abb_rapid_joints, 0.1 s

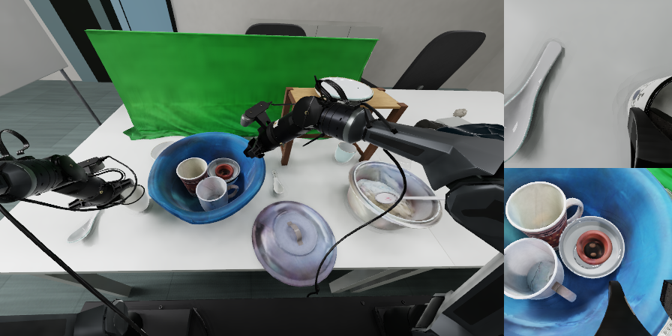R joints 33 110 -92 23 41 -34, 400 30 191, 37 54 -76, 81 -59 -2, 38. L joints 26 89 -46 -7 31 0, 294 433 73, 34 11 -94, 51 -85 9, 6. Camera 6 43 527, 68 -3 -73, -1 -100 3
T_ROB_R: MoveAbsJ [33.0,109.6,-92.4,22.9,40.7,-33.7], vmax, fine, tool0;
T_ROB_R: g_MoveTo 37.5;
T_ROB_L: MoveAbsJ [26.1,88.5,-46.1,-6.6,31.3,0.4], vmax, fine, tool0;
T_ROB_L: g_MoveTo 6.4;

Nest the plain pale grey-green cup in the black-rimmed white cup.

T_ROB_R: MoveAbsJ [28.5,106.3,-86.4,22.8,39.5,-34.9], vmax, fine, tool0;
T_ROB_R: g_MoveTo 37.9;
T_ROB_L: g_MoveTo 0.0;
